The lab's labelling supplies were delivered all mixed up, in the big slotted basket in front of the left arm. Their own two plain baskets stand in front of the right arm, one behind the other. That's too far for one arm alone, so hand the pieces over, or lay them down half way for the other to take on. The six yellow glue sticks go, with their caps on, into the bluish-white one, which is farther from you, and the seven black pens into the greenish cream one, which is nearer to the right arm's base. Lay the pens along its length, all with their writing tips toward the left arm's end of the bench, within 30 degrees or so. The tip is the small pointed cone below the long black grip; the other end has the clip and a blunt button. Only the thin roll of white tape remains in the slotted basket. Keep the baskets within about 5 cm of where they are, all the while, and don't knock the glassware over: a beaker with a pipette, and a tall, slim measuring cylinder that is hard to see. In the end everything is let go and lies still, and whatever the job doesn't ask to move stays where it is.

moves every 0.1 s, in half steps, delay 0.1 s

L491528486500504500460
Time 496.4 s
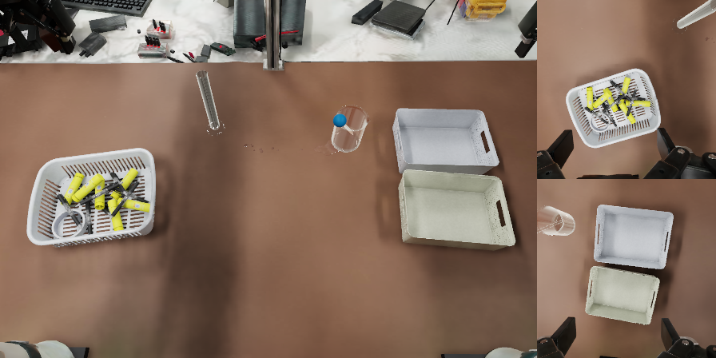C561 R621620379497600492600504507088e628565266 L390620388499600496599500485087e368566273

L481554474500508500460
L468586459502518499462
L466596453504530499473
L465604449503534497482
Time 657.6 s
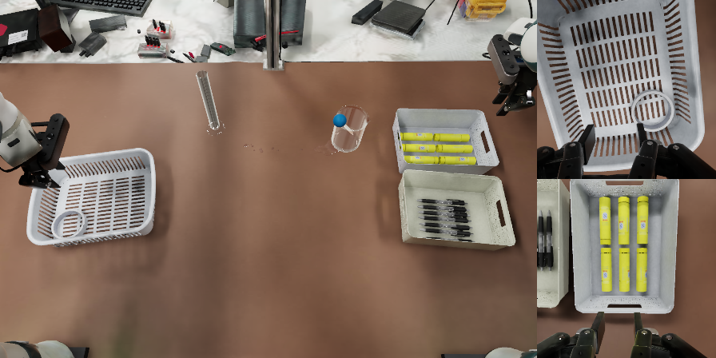C561 R643682401500600500505500600034e641575288 L364692360500600500499500400047e363563258

hold
hold
hold
hold
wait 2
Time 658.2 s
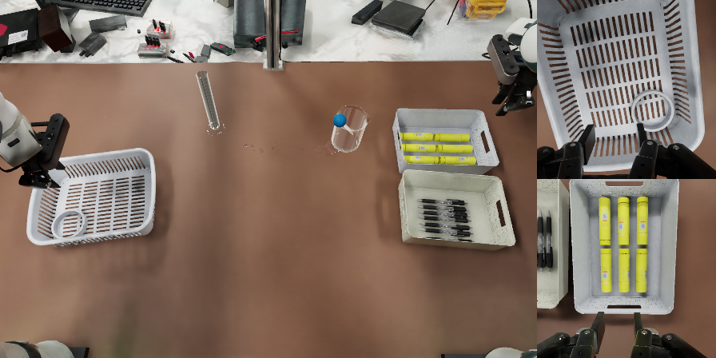C561 R643683401500600500505500600034e641575288 L364692360500600500499500400047e363563258

hold
hold
hold
hold
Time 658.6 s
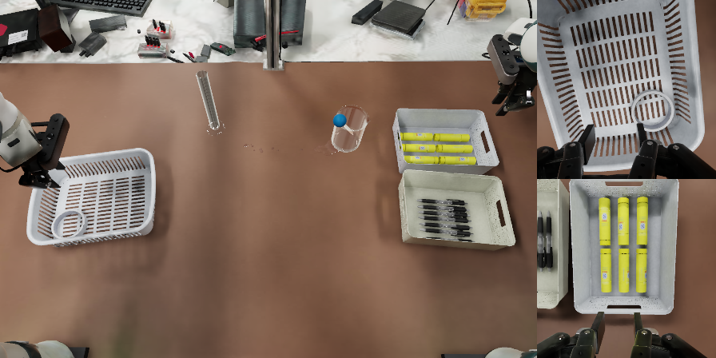C561 R643683401500600500504500600034e641575288 L364692360500600500499500400047e363563258

hold
hold
hold
hold
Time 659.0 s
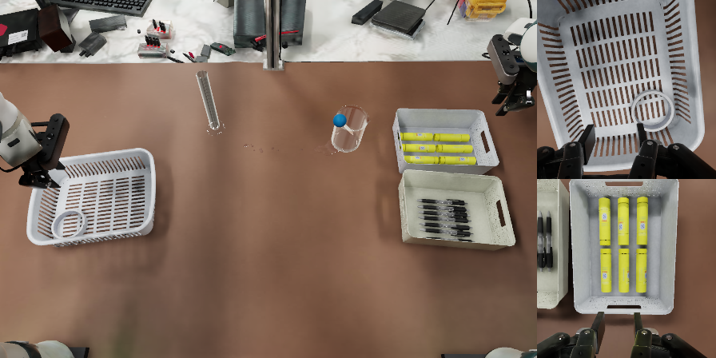C561 R643683401500600500504500600034e641575288 L364692360500600500499500400047e363563258

done
